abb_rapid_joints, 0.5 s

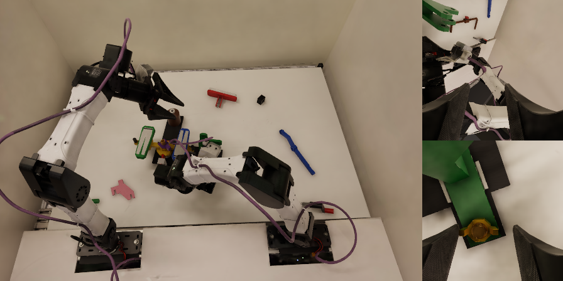R joints 69 119 84 -65 43 104, 211 -4 49, 60 -35 -72, -50 -86 0, 68. L joints -17 97 104 -65 45 -54, 306 67 322, 15 -79 -60, 32 -53 78, 46. Camera -169 -24 945, 51 -1 -86, -4 -100 -1
T_ROB_R: MoveAbsJ [69.4,118.9,84.4,-64.7,43.3,103.5], vmax, fine, tool0;
T_ROB_R: g_MoveTo 68.5;
T_ROB_L: MoveAbsJ [-17.1,96.9,103.9,-64.9,45.2,-53.9], vmax, fine, tool0;
T_ROB_L: g_MoveTo 45.6;

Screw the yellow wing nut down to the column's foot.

T_ROB_R: MoveAbsJ [66.1,95.8,52.6,-12.8,30.8,37.2], vmax, fine, tool0;
T_ROB_R: g_MoveTo 67.8;
T_ROB_L: g_MoveTo 46.2;
